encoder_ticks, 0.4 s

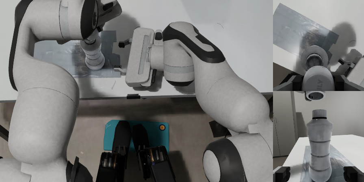R joints -2 44 19 -93 87 122 -90, 677 56 87, 15 97 -21, 99 -16 -2, 75. L joints -23 28 18 -83 -13 110 14, 689 134 220, 1 -6 -100, 48 -88 6, 39. Camera 139 7 1127, 37 0 -93, -1 -100 0
2023,2551,2262,985,3042,3434,1029,75,1790,2367,2256,1107,1903,3302,2206,39

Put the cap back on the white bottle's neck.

2024,2550,2263,990,3053,3447,1024,78,1791,2401,2263,1153,1936,3276,2204,34
